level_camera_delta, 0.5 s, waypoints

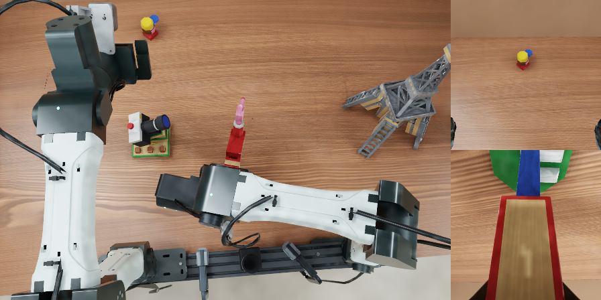R 3 729 179, 12 86 49, -98 3 19, 31. L -210 564 381, -2 58 81, 100 0 2, 88. Camera 883, -1 95 31, 100 1 0

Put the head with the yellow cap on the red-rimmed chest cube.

R501502502500502499484 L500500500500500500501
